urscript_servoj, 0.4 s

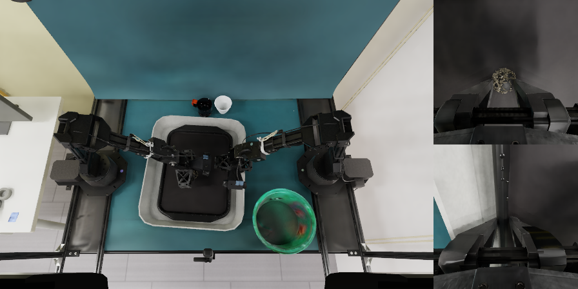R joints -2 17 25 1 41 -89, 17 -78 23, 1 13 -99, 7 99 13, 15. L joints -1 13 33 -2 31 3, -5 84 24, -2 -24 -97, -100 5 1, 30. Camera -310 -18 1065, 39 0 -92, 0 -100 0
servoj([-0.0411, 0.2887, 0.4404, 0.0133, 0.7158, -1.5593]) # right
rq_move(197) # right
servoj([-0.0215, 0.2193, 0.5685, -0.0296, 0.5394, 0.0594]) # left
rq_move(137) # left

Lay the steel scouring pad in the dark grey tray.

rq_move(255) # right
servoj([0.0239, 0.2588, 0.5139, -0.0489, 0.5552, 0.1144]) # left
rq_move(255) # left
